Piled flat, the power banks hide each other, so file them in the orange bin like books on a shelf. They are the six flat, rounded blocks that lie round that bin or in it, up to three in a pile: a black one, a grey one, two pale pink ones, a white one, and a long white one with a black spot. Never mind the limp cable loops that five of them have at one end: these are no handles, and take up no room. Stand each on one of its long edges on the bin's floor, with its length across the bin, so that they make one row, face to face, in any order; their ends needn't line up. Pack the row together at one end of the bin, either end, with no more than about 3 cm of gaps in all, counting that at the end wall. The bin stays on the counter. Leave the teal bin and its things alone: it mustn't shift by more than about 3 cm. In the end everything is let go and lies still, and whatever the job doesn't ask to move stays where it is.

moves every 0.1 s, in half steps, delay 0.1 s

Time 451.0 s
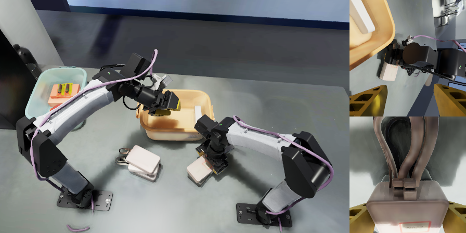C555 R540705336491599493561500421072 L504645358582556491553419474057

R502490502 L488496465489516487500
R500490502 L488500467489514489500
R500490502 L488502467487514489500
R500488502 L488500467487514489500
R500488502 L490504471489512491500
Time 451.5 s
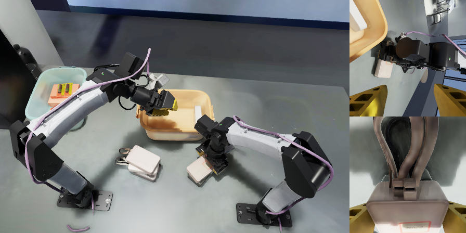C555 R540705336491599493561500421072 L502642355585551488546416472057

R500488502 L492508472490512493500
R502488502 L496512474490510497500
R502488502 L497514478490510497500
R502490502 L497516478490508499500
R500490502 L497516478490508499500
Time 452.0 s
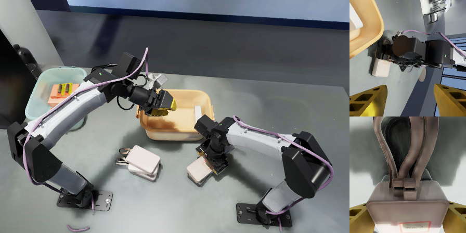C555 R540705336491599494561500421072 L502641354586548486543414472057

R500490502 L497516480490508499500
R500490502 L497516480490508499500
R500490502 L497516480490508499500
R502490502 L497516480490508499500
R502490502 L497516480490508499500
R500492502 L497514482492508498500
R498492502 L497508486494506498500
R498494500 L497504490
R498492500 L498504494
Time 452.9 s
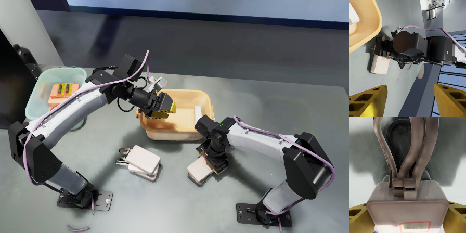C555 R540704336492600495561501421072 L502642352586547482542413473057

R498492500 L498504494
R498494500 L498504496
R498494500 L498504496
R498492500 L498504496
R498492500 L498504496
R498494500 L498504496
R498494500 L498502496
R498492500 L498502496
R498494500
R498492500
R498492500
R498472500
R498450502
R494422506502498506490
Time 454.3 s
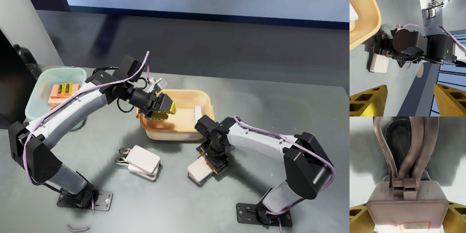C555 R540704336492600495561501421072 L501642352586547481541413474057

R489400515505496510490
R489394519505494512490
R493394516505492512490
R497398514503490510490
R499398516503488512490
